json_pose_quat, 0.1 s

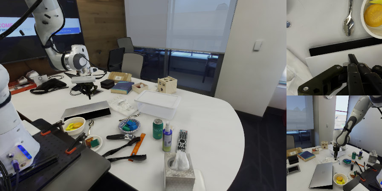R 464 147 201, -2 -1 -100, -67 75 0, 0. Camera -61 -624 649, 75 48 -46, 52 -85 -2
{"arm": {"position": [0.464, 0.147, 0.201], "rotation": [0.010, 0.357, -0.934, 0.004], "gripper": 0.000}}

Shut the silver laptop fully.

{"arm": {"position": [0.477, 0.177, 0.163], "rotation": [0.000, 0.387, -0.922, 0.003]}}
